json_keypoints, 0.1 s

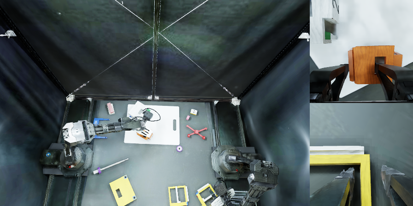R -148 -359 14, 58 33 -74, 51 -86 3, 25. L 177 73 51, 15 -7 -99, -51 -86 -1, 47. Camera -177 10 1254, 42 -2 -91, 2 -100 3
{"right": {"points": [-218.3, -398.5, 103.2, -160.0, -340.0, 13.3, -136.8, -378.6, 14.5]}, "left": {"points": [159.0, 82.2, 169.1, 159.5, 44.5, 50.3, 193.7, 102.0, 51.1]}}

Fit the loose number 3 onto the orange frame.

{"right": {"points": [-223.9, -398.6, 106.1, -166.5, -340.7, 15.4, -143.9, -378.6, 16.1]}, "left": {"points": [158.2, 81.1, 174.8, 164.5, 49.4, 56.7, 189.1, 90.5, 56.8]}}
